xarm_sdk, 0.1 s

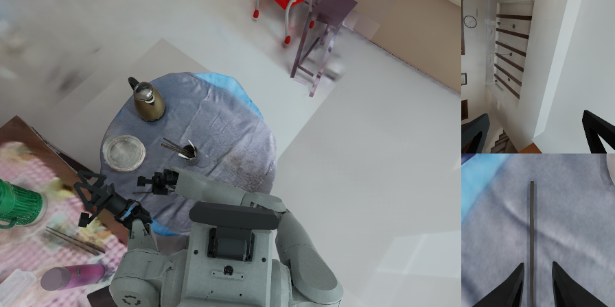R 346 378 67, -6 53 -85, 99 13 1, 27. L 232 436 619, 37 66 66, -52 -44 73, 89. Camera 70 9 1403, 34 2 -94, 10 -100 2
right.set_servo_cartesian([346.4, 377.9, 66.7, 179.6, -31.9, 97.5])
right.set_gripper_position(256)
left.set_servo_cartesian([232.3, 435.8, 619.3, 48.2, 10.1, 141.7])
left.set_gripper_position(840)

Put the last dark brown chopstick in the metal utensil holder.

right.set_servo_cartesian([339.2, 394.1, 39.6, 179.8, -32.6, 98.0])
right.set_gripper_position(265)
left.set_servo_cartesian([232.3, 435.7, 619.4, 48.2, 10.1, 141.7])
